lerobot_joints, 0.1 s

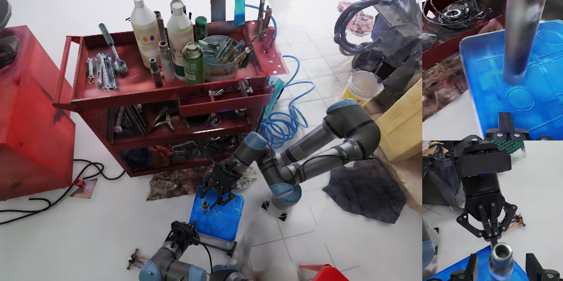R joints -35 -52 -135 -33 109 -14, 258 -17 379, 17 80 -58, 98 -21 0, 54. L joints -70 -51 -133 -101 46 111, 271 68 265, 6 -73 -68, -100 -7 -1, 0. Camera 102 184 1296, 28 -41 -87, -82 -57 0
{"right_j1.pos": -34.6, "right_j2.pos": -51.7, "right_j3.pos": -134.9, "right_j4.pos": -32.6, "right_j5.pos": 108.7, "right_j6.pos": -13.8, "right_grip.pos": 61, "left_j1.pos": -70.0, "left_j2.pos": -51.0, "left_j3.pos": -132.9, "left_j4.pos": -100.6, "left_j5.pos": 46.1, "left_j6.pos": 111.4, "left_grip.pos": 0}

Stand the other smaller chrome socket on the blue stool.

{"right_j1.pos": -25.2, "right_j2.pos": -46.8, "right_j3.pos": -126.0, "right_j4.pos": -47.2, "right_j5.pos": 95.8, "right_j6.pos": -4.6, "right_grip.pos": 61, "left_j1.pos": -70.0, "left_j2.pos": -51.0, "left_j3.pos": -132.9, "left_j4.pos": -100.6, "left_j5.pos": 46.1, "left_j6.pos": 111.4, "left_grip.pos": 0}
